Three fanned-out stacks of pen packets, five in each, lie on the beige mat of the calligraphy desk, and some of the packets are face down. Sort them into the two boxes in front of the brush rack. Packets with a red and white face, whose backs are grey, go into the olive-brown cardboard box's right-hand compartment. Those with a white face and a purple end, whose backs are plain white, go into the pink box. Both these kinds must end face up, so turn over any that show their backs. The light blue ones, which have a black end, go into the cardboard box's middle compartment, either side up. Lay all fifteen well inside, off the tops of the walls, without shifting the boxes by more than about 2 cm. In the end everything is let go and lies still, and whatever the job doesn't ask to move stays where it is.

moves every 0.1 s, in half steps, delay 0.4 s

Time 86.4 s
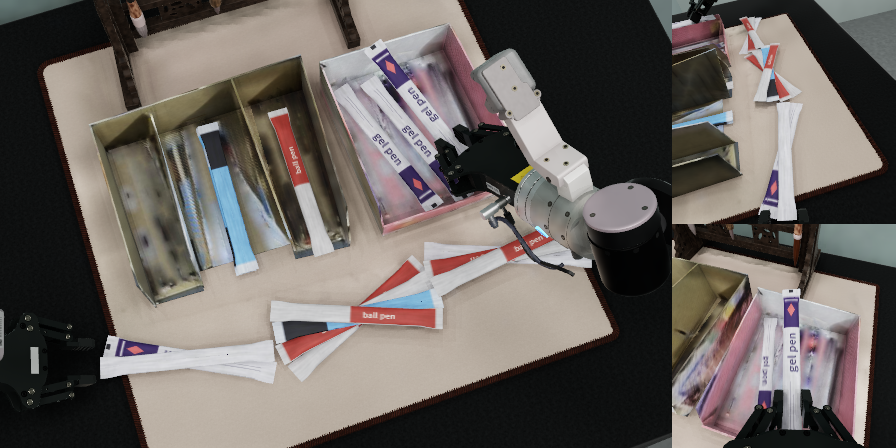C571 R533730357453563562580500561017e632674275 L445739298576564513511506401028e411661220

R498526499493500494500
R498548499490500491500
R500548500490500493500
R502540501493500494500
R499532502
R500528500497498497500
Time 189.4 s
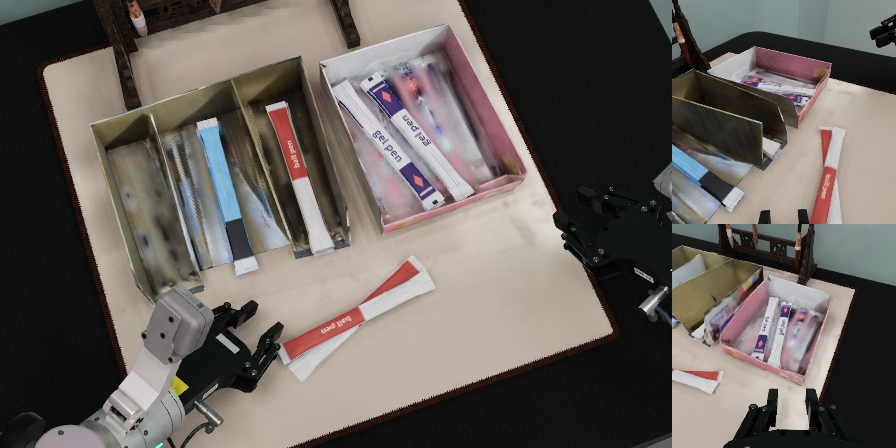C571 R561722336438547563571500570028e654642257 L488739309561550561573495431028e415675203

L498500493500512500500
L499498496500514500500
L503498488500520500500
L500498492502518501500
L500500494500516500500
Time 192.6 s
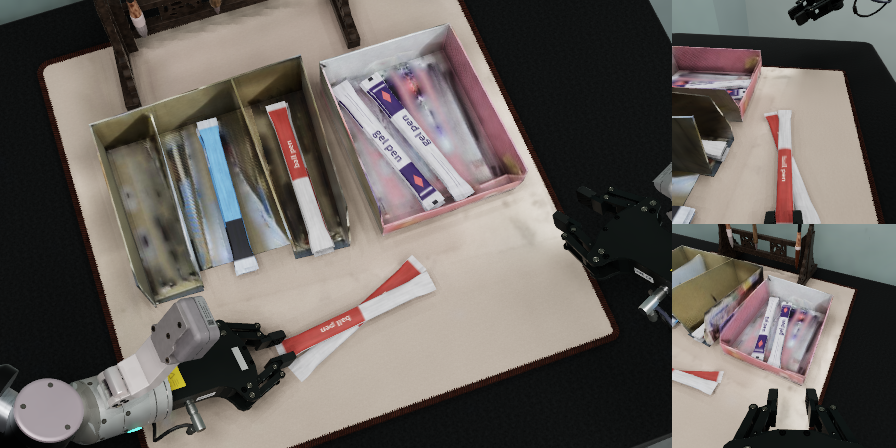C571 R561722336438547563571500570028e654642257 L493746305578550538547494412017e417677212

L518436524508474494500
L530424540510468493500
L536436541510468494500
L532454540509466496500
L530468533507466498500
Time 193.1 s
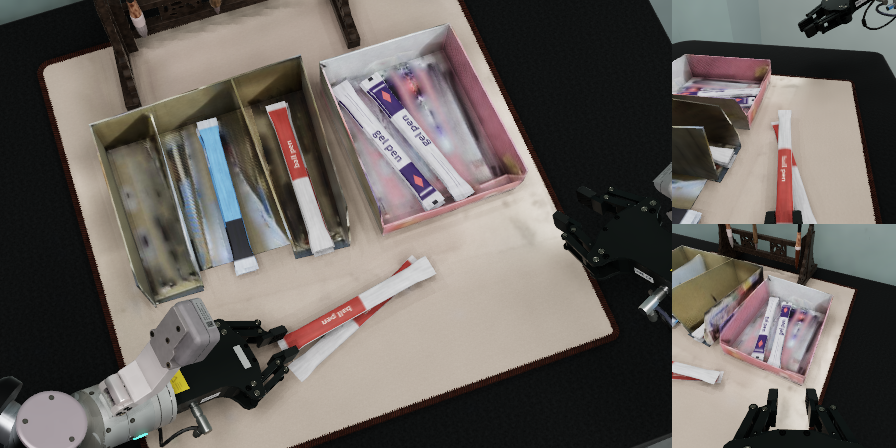C571 R561722336438547563571500570028e654642257 L495740308573547549558496418017e417677209

L527478528507466498500
L520484526507466498500
L519488522505466497500
L515490519505466497500
L514490516505466497500
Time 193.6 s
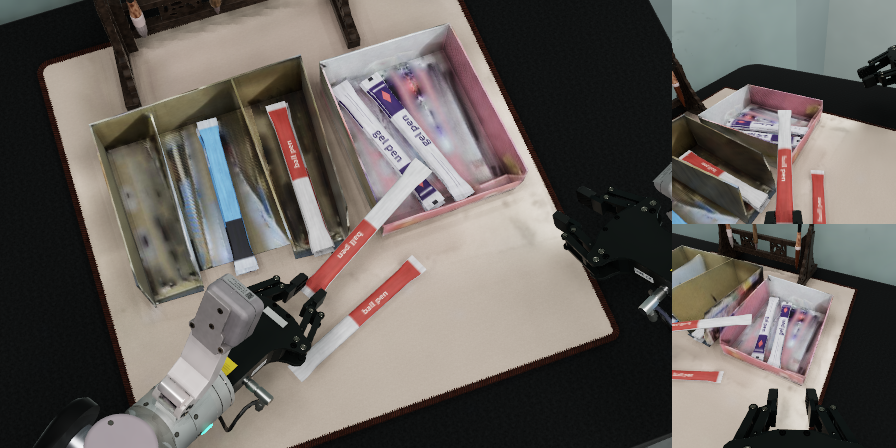C571 R561722336438547563571500570028e654642257 L500729317556541572579500439017e419680207

L510494515505466497500
L511494513505466497500
L507498512505464497500e567548498
L504502514505464497500e573546498
L503506511503464497500
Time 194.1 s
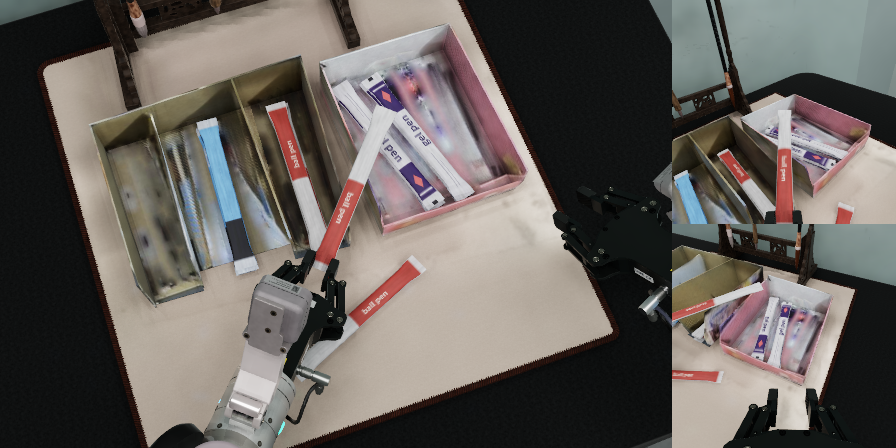C571 R561722336438547563571500570028e654642257 L502727324526536589596502471017e431692207

L501504511504464495500
L502502509505468495500
L500504508505470497500
L498504506502478499500
L501504504501484498500
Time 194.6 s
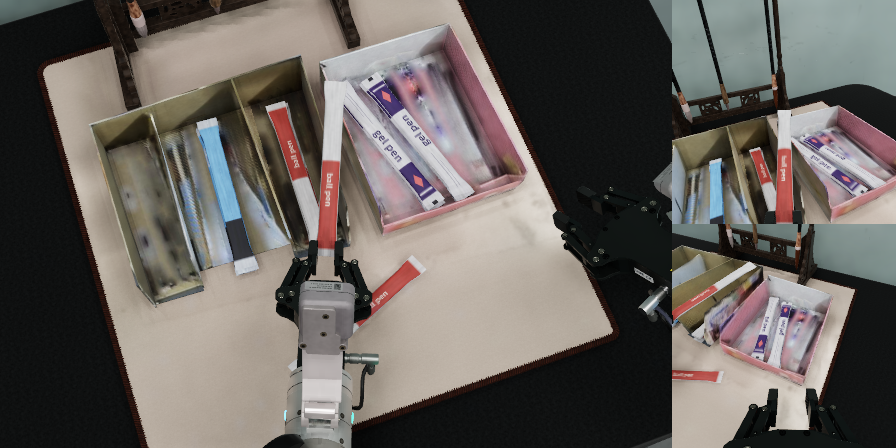C571 R561722336438547563571500570028e654642257 L502727327495532595600501505017e447702208

L498502501500490500500
hold
hold
hold
hold
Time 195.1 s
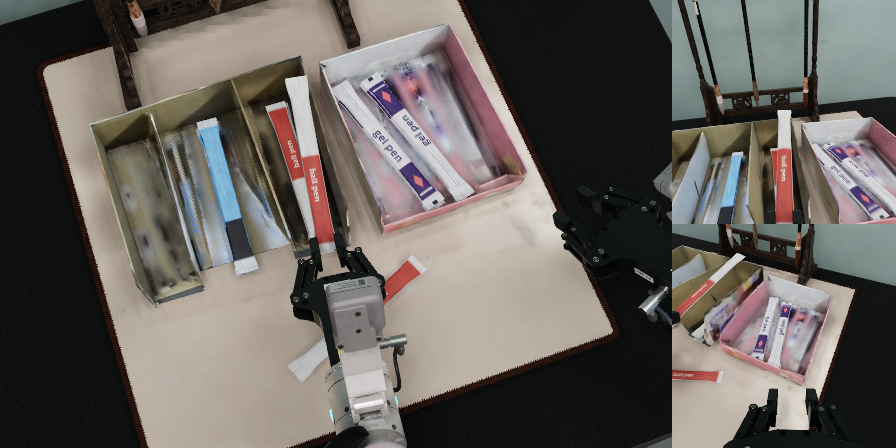C571 R561722336438547563571500570028e654642257 L502728328479530593598500522017e459706211

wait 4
L497524510487494496500
L496542515477490493500
L498528516483492495500
L496522515488494497500
L496522515490494497500
L494518513490494497500e525502507
L497512512493496496500e521502506
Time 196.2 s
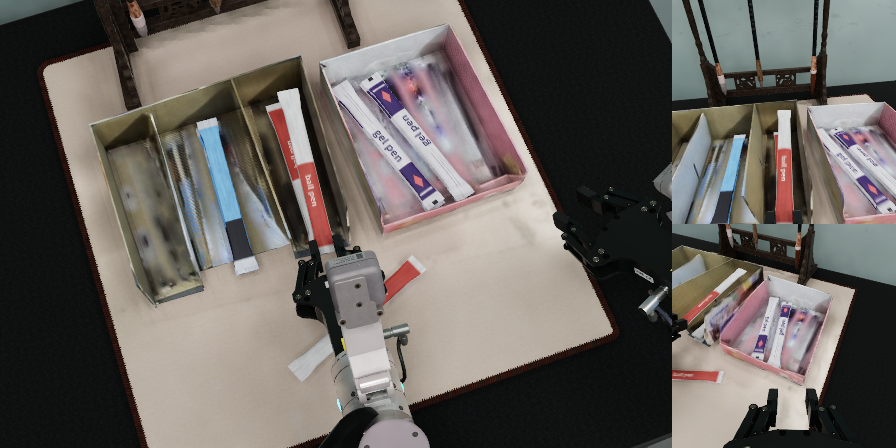C571 R561722336438547563571500570028e654642257 L502734330475540588596500527017e463706213

L498514508495498496500
L498516506
L500512506496498499500
L500506506
L498502506
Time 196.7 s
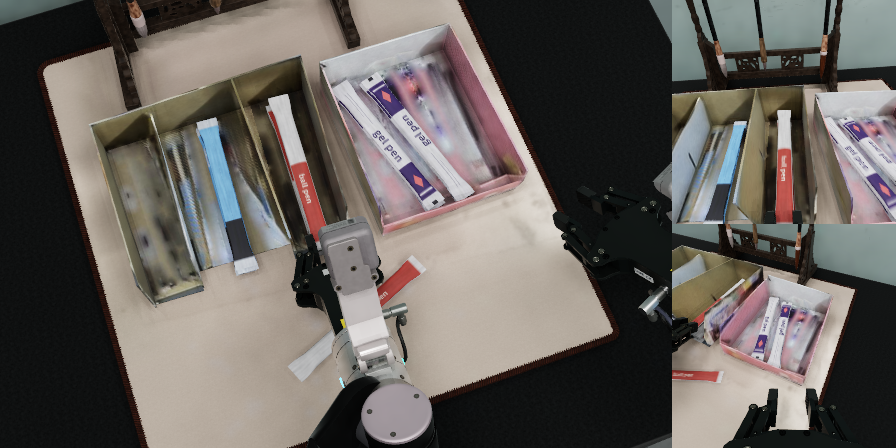C571 R561722336438547563571500570028e654642257 L501739332473549583595500531017e469706215

L496504505
L498502506500500500514
L499500504500500500512
L501498504500500500507
hold
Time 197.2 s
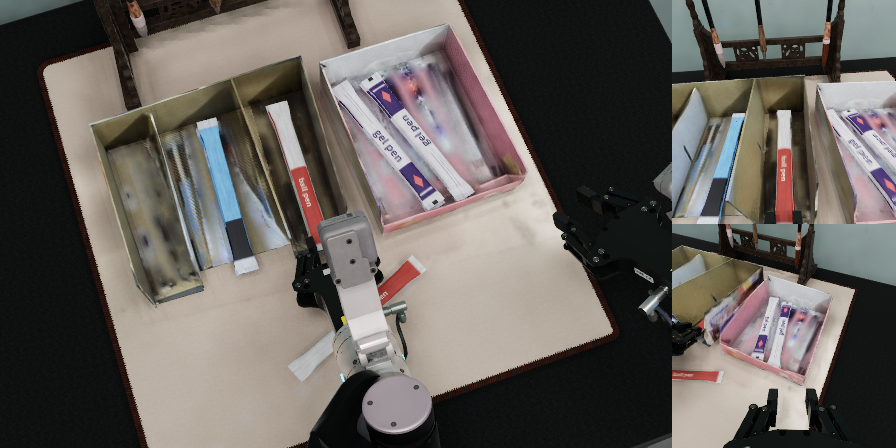C571 R561722336438547563571500570028e654642257 L501742333472550582595500532017e470706216

L499496502
hold
hold
hold
hold
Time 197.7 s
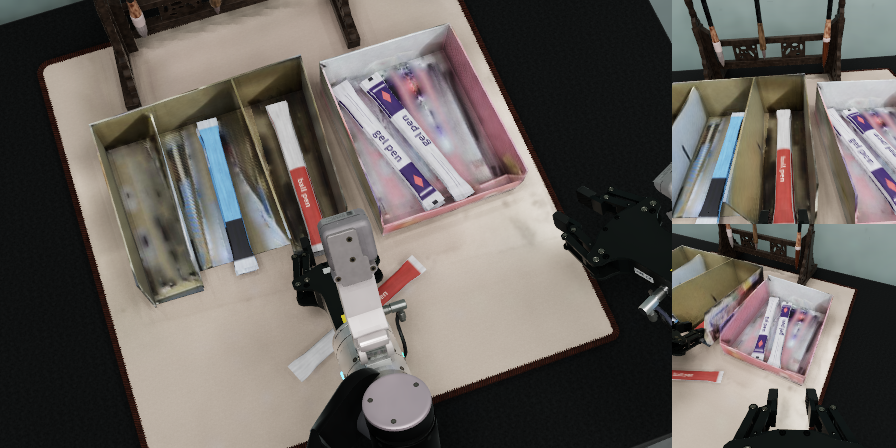C571 R561722336438547563571500570028e654642257 L500742334472551582595500532028e468706215

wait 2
L503492490500508500500
L508482479500518500500
L514480466500528500500
L516482459500534500500
L512488458502536501500
L511492460502536501500
L509502461500536500500
L506502464500534500500
L500506465499534502500
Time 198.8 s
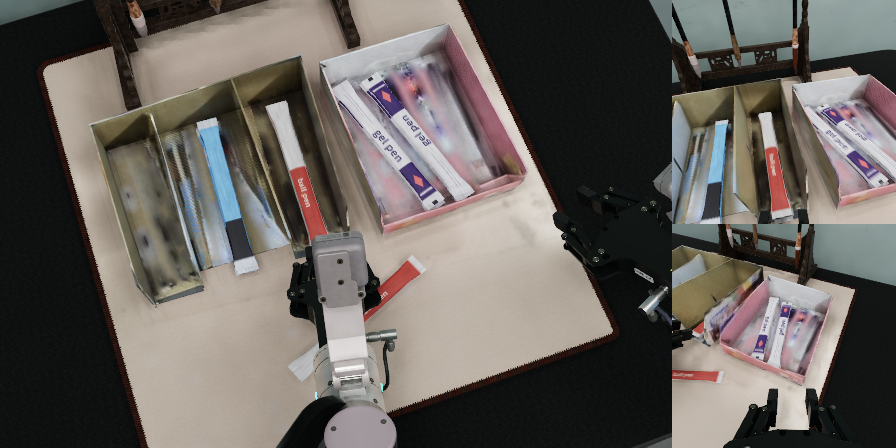C571 R561722336438547563571500570028e654642257 L503737327493549587600500508028e455704210

L500508465499536502500
L493512465501536502500
L489512466501534502500
L483516464499534502500
L479514463499534502500
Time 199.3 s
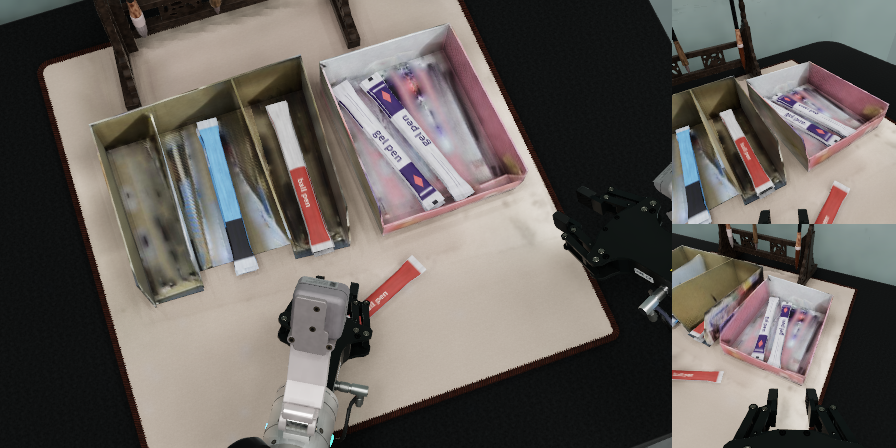C571 R561722336438547563571500570028e654642257 L506738317522550584597499475028e437697204

L470512460499534502500
L466512459499532502500
L474510476501518502500
L478508481499512502500
L482504476498516501500
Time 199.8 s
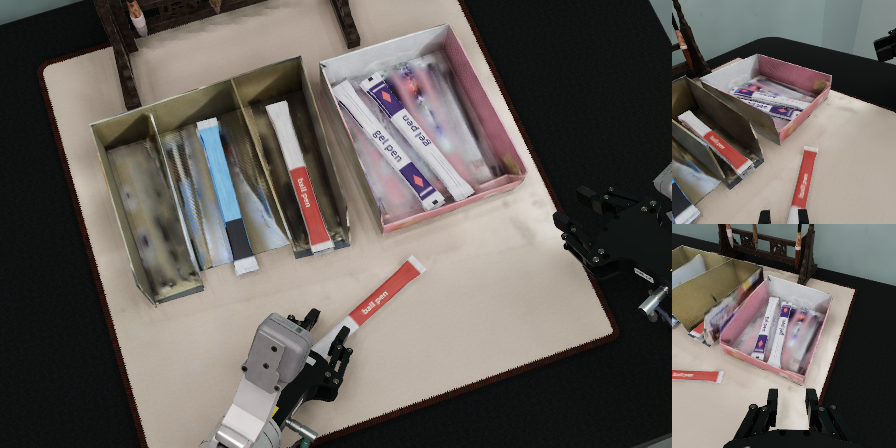C571 R561722336438547563571500570028e654642257 L503740307549549572583499444028e423686200

L476504481499514502500
L482504484499510502500
L489504488
L491502489500504500500
L493500488500508500500
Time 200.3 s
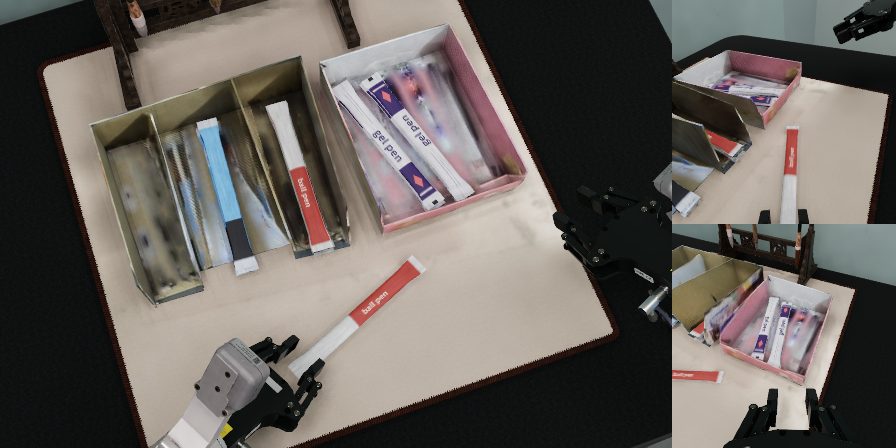C571 R561722336438547563571500570028e654642257 L498740302559550564574500433028e417678198

L489502487500508500500
L486502490500506500500
L488504490
L493502494
L499502496
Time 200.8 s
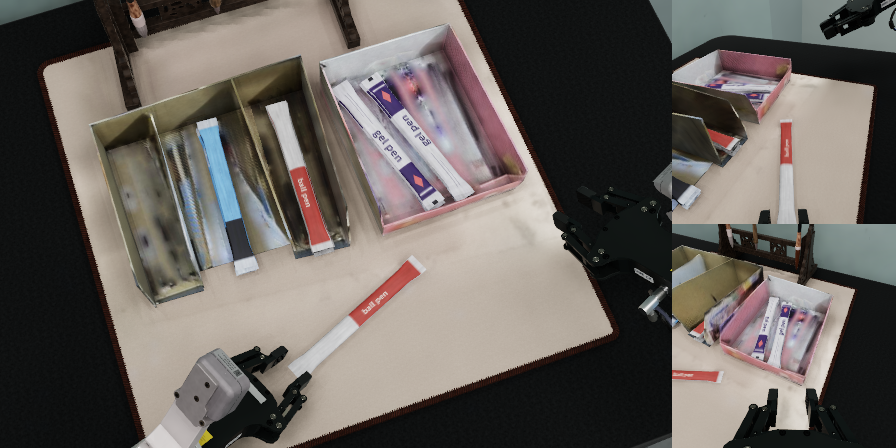C571 R561722336438547563571500570028e654642257 L495740299563549560569500428028e415675196

L503502497
L503502497
L503502497
L503502497
hold
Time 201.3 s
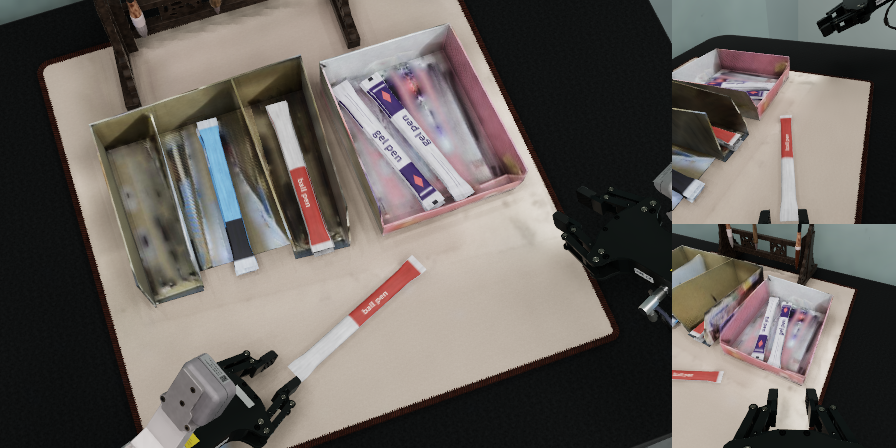C571 R561722336438547563571500570028e654642257 L493740297563550559568500427028e414674196

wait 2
L504506501
L507512504
L510520507
L510520509
L510518509
L506514508
L505512505
L503514505
L503514505
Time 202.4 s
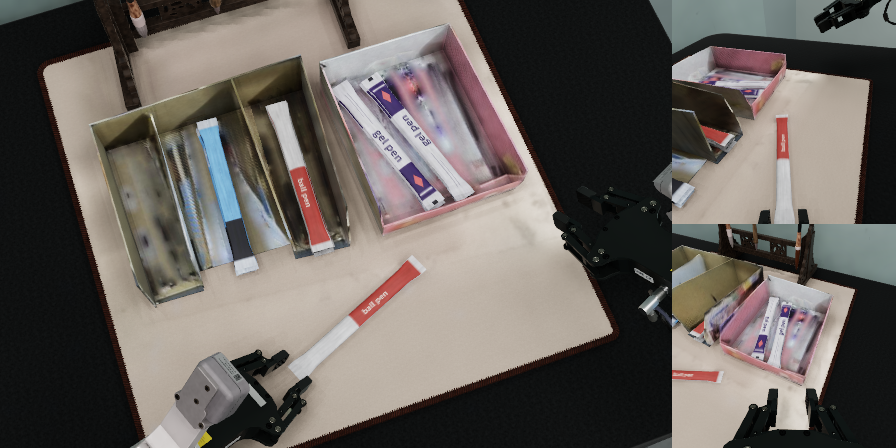C571 R561722336438547563571500570028e654642257 L496743299564550559568500427028e415676197

L501514504
L499512502
L500508500500498500495
L500504500500498500495
L500502500500500500492
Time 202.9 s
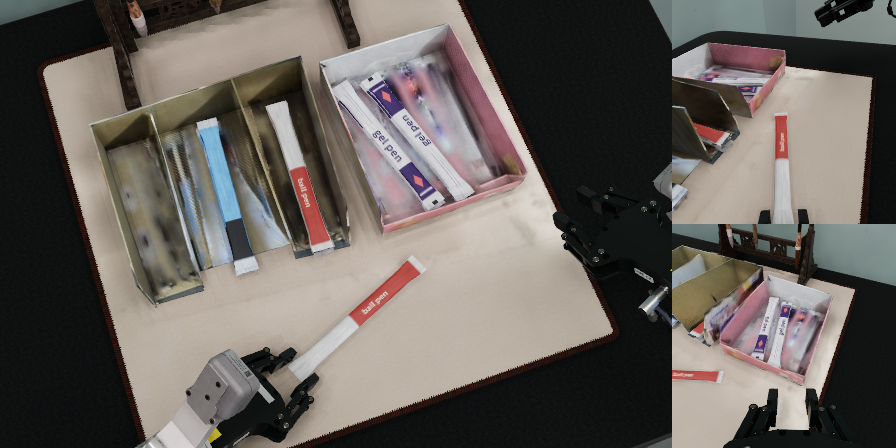C571 R561722336438547563571500570028e654642257 L497746300564550559568500427028e417679199

L499502502500500500492
L498502501500500500492
L498502501499500502492
L498500501499500502493
L498500499500500500495
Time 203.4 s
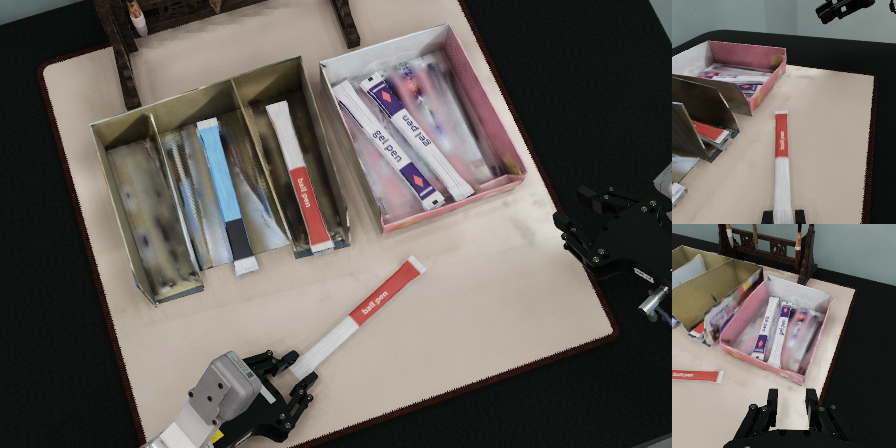C571 R561722336438547563571500570028e654642257 L498747300564550559568500427020e417679199

L500500500500500500495
L500500500500500500506
L500502500
L500500500
hold
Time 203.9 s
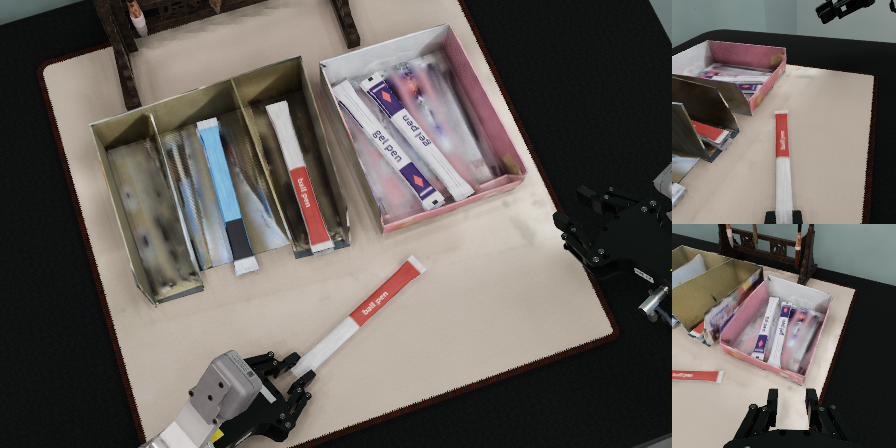C571 R561722336438547563571500570028e654642257 L497747300563550559568500427017e417679199

L503474505505496495500
L508448508510490493500
L520430518513480491500
L528424527513470491500
L532436528512468493500
L532448528510468493500
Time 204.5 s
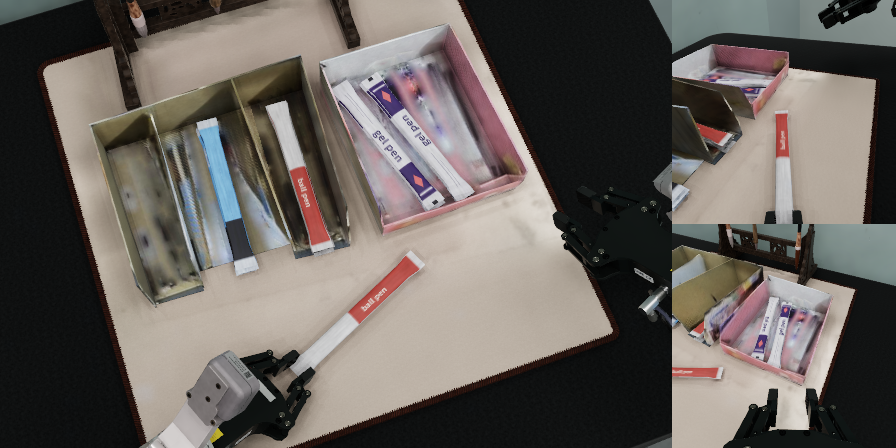C571 R561722336438547563571500570028e654642257 L497744301563548562570501429017e418679198

L525460530508466494500
L522466531508466494500
L520474533507466496500
L517482534505466495500
L513488535505466495500
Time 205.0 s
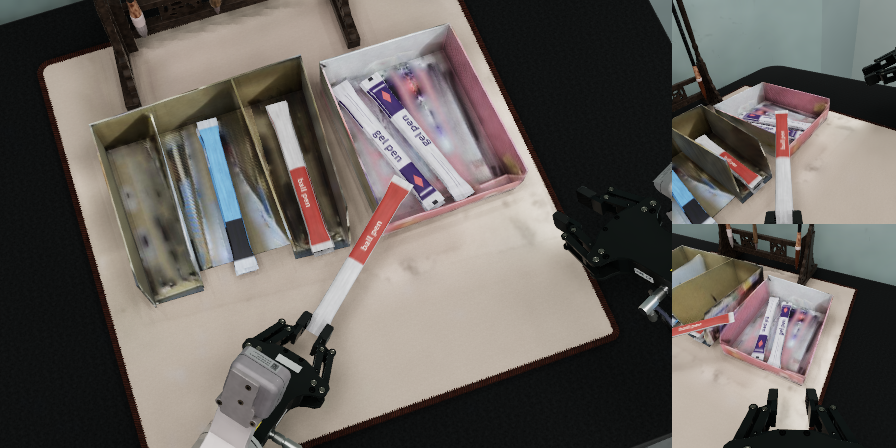C571 R561722336438547563571500570028e654642257 L502729310540537584589504455017e423686197

L507496535503464497500
L505502535503466497500
L503504532504470495500
L500504521501478496500
L499504518501482496500
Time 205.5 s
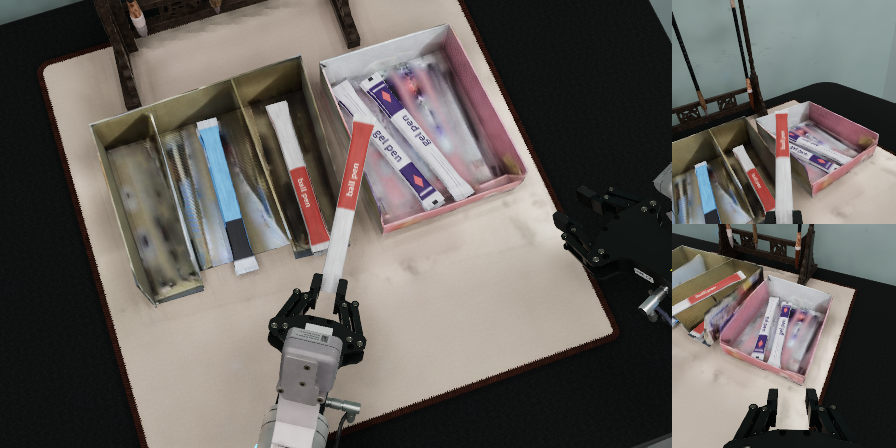C571 R561722336438547563571500570028e654642257 L504725319511531594599504487017e438698201

L495506517501484498500
L496506515501486498500
L496506513502486499500
L498504508501492498500e525508499
L500504508501492498500
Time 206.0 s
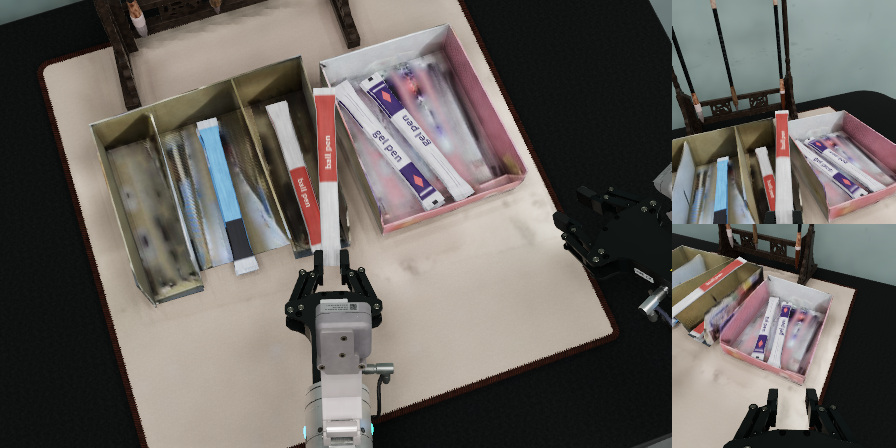C571 R561722336438547563571500570028e654642257 L504726325492529595600502507017e451704205

L495506511501488498500
L497506510501490498500
L496502505
hold
hold
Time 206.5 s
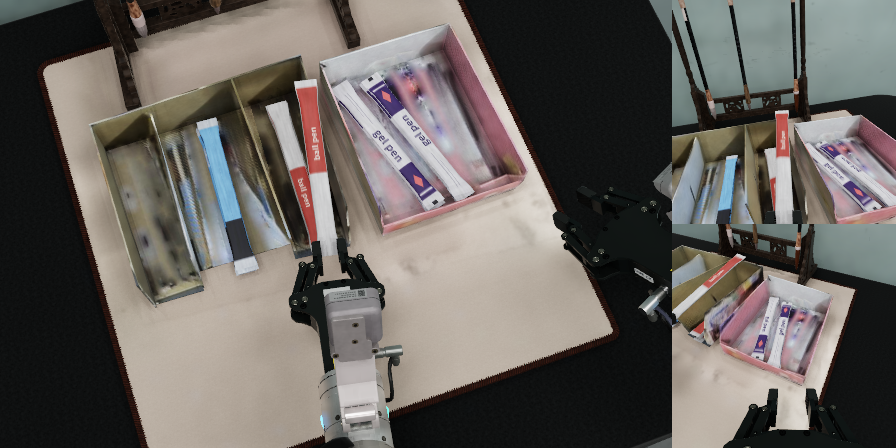C571 R561722336438547563571500570028e654642257 L503727327483529594599501517017e458706206

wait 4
L496520507487494496500
L494538513477488493500
L496524513485492496500
L496518515488494497500
L494520515488494497500
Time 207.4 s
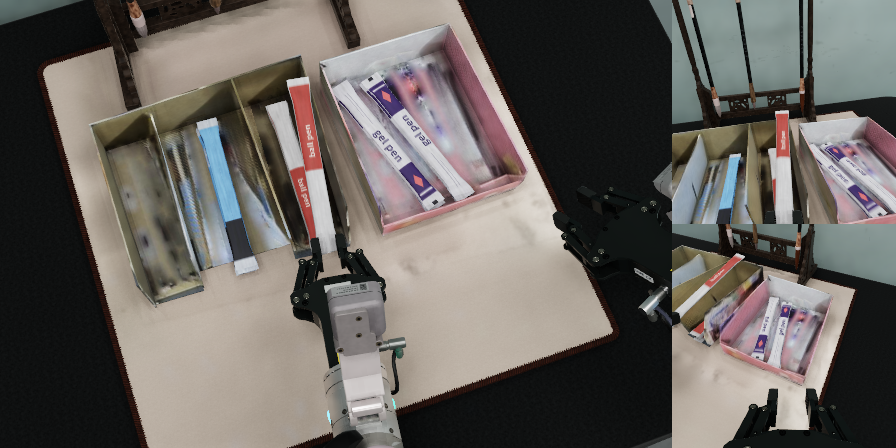C571 R561722336438547563571500570028e654642257 L502730328480533592598501521017e461707208

L496518515490494497500
L497514512492496498500
L497512510494496498500
L495510509
L497512510496498499500
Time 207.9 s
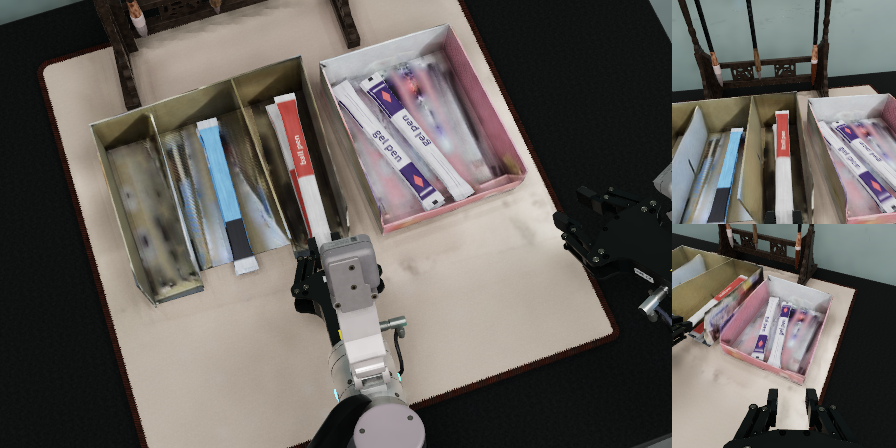C571 R561722336438547563571500570028e654642257 L501736331476544586596500527017e467707211

L498508508
L498504506
L499504504498500499500
L499502504498500499514
L499500504500500500512e490496512
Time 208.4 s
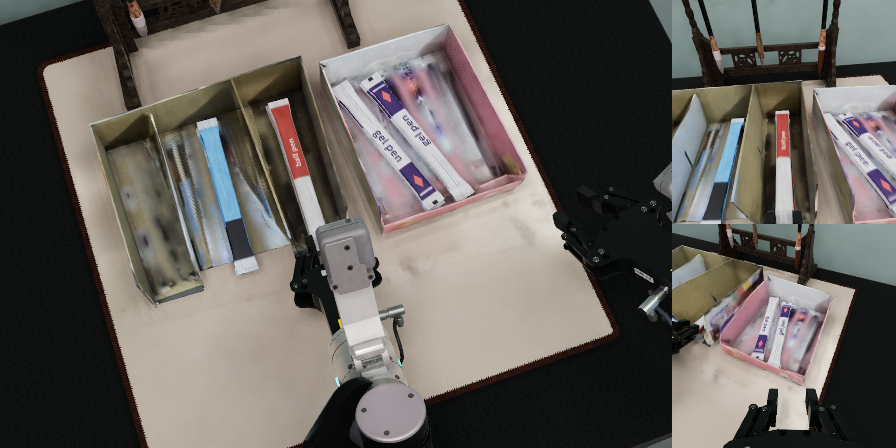C571 R561722336438547563571500570028e654642257 L500740333474549583595500530017e469707214

L499500504500500500508e488496511
hold
hold
hold
hold
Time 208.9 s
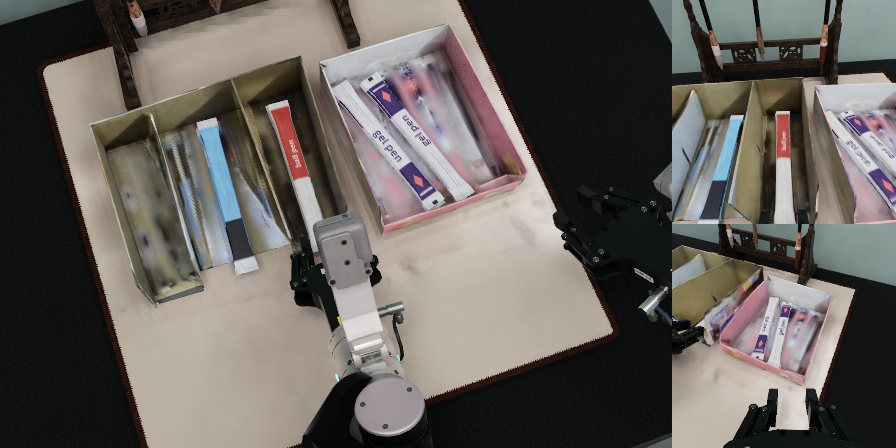C571 R561722336438547563571500570028e654642257 L500741333474550583595499530028e469707214

L504484480505500504500
L508468463509500505500
L503458437512502501500
L489452420514502502500
L472468423510502503500
L464482438508502502500e467498420
L458486449506502502500e474496424
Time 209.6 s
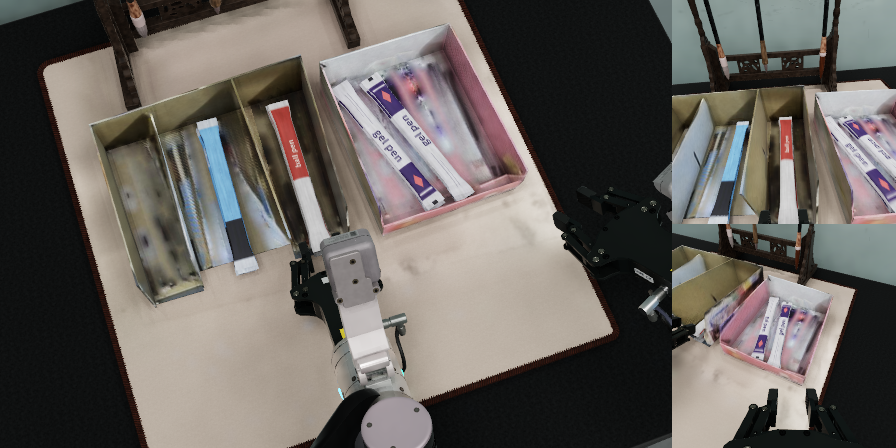C571 R561722336438547563571500570028e654642257 L500734327473543586595500530028e466707209

L451496451
L439496458502500499500
L441496465
L439498466
L436496469498500499500e458472451
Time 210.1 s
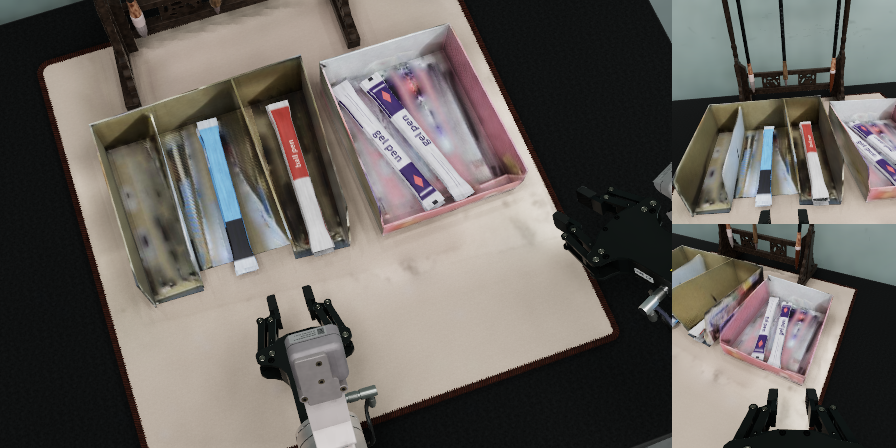C571 R561722336438547563571500570028e654642257 L492729313474537589596500528028e457706194

L437496474e461470454
L435494473496502499500
L432490475494502498500
L433486479496500501500
L446484485494502500500
